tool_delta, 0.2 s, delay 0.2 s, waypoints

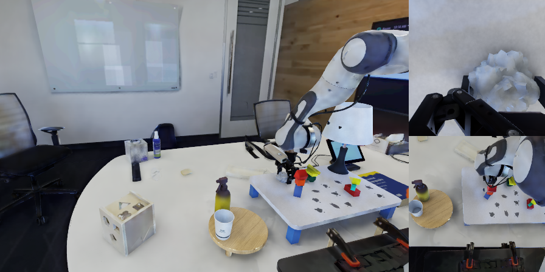R 414 554 927, 0 100 5, -28 -5 96, 77. Camera 662, 1 34 94, 100 -3 0

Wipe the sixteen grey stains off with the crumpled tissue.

R456487504512502500460
